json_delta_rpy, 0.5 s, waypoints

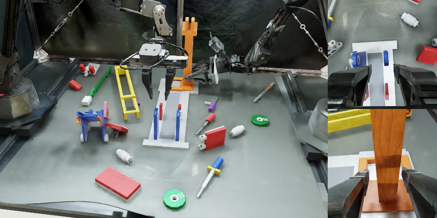R 263 -44 54, 2 97 -24, 100 -3 -1, 36. L -20 20 134, -34 -2 -94, 4 100 -3, 33. Camera -745 -87 587, 82 11 -56, 13 -99 0

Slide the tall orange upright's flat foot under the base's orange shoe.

{"right": {"grip": 0.55}, "left": {"position": {"x": 5.4, "y": 5.7, "z": -0.8}, "rotation": {"roll": 1.0, "pitch": -0.3, "yaw": 0.9}, "grip": 0.51}}
